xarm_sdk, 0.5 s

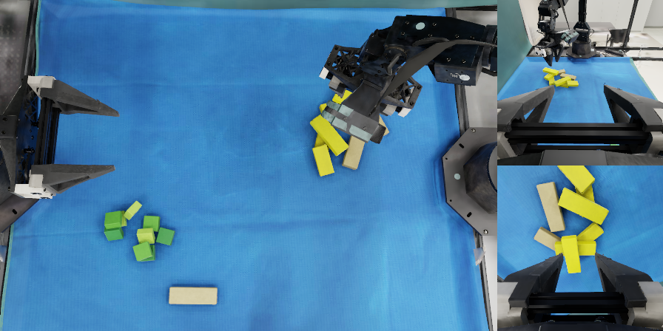R 129 -193 111, 1 2 -100, 45 89 2, 42. L 0 181 278, 0 -99 -10, -100 -1 1, 68. Camera -158 8 801, 23 -2 -97, 0 -100 2
right.set_servo_cartesian([128.7, -192.9, 111.4, 178.6, 0.1, 153.4])
right.set_gripper_position(526)
left.set_servo_cartesian([-0.1, 181.2, 278.0, 174.0, -84.1, -83.7])
left.set_gripper_position(850)

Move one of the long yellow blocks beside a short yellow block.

right.set_servo_cartesian([154.6, -219.6, 96.7, 180.6, 0.6, 157.2])
right.set_gripper_position(514)
left.set_servo_cartesian([-0.1, 181.1, 278.1, 173.2, -84.2, -83.0])
